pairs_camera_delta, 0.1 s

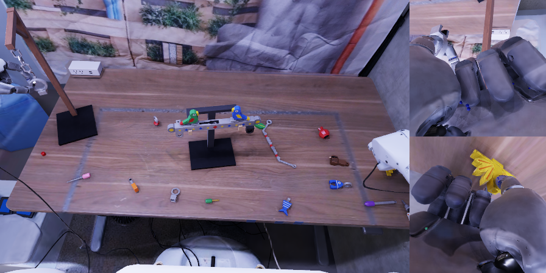R 682 82 961, 6 36 93, -98 -16 12, 12, tips -45 -154 236, -44 -174 236, -19 -135 143, 4 -133 146, 21 -137 140. L -517 -151 796, 43 38 82, -35 -76 54, 6, tips -74 159 212, -75 173 214, -35 141 113, -14 141 110, 7 145 107. Camera 881, 0 -58 -81

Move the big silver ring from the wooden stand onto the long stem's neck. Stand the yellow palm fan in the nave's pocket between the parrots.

R: rotation rx=-0.1 ry=-0.1 rz=+0.1 grip=-12 ring ring_x=+0 ring_y=+0 ring_z=+0 | L: position x=+0 y=-1 z=-5 rotation rx=-1.5 ry=-0.1 rz=-1.8 grip=-6 thumb thumb_x=+0 thumb_y=+0 thumb_z=+0 little little_x=+0 little_y=+0 little_z=+0
